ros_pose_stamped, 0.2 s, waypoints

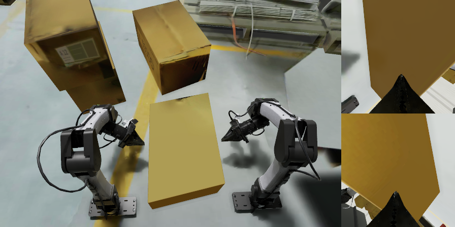R 238 -189 138, -20 82 -53, -44 -56 -70, 0. L 238 179 135, -23 -80 -56, 20 -60 78, 0. Camera -140 49 940, 55 0 -83, -4 -100 -2
right_pose: {position: {x: 0.2381, y: -0.1892, z: 0.1379}, orientation: {x: -0.861, y: 0.157, z: 0.196, w: 0.443}}
right_gripper: {position: 0.0000}
left_pose: {position: {x: 0.2383, y: 0.1788, z: 0.1354}, orientation: {x: 0.881, y: 0.040, z: -0.149, w: 0.447}}
left_gripper: {position: 0.0000}

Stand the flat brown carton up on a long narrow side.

right_pose: {position: {x: 0.2423, y: -0.1692, z: 0.1384}, orientation: {x: -0.835, y: 0.157, z: 0.204, w: 0.486}}
right_gripper: {position: 0.0002}
left_pose: {position: {x: 0.2412, y: 0.1588, z: 0.1373}, orientation: {x: 0.859, y: 0.030, z: -0.129, w: 0.494}}
